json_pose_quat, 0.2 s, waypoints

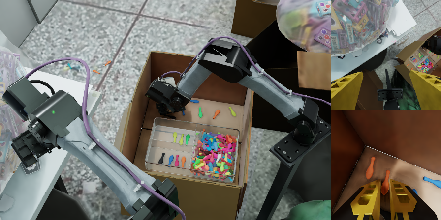R 465 -146 -157, 54 -27 -80, -45 -89 0, 14. L 277 349 303, 46 -2 -89, 0 -100 2, 93. Camera -279 463 1094, 47 -38 -80, -63 -78 0
{"right": {"position": [0.465, -0.146, -0.157], "rotation": [0.073, 0.922, -0.220, 0.310], "gripper": 0.014}, "left": {"position": [0.277, 0.349, 0.303], "rotation": [0.010, 0.971, 0.002, 0.239], "gripper": 0.093}}

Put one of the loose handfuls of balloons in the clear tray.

{"right": {"position": [0.419, -0.133, -0.111], "rotation": [0.032, 0.924, -0.283, 0.256], "gripper": 0.000}}
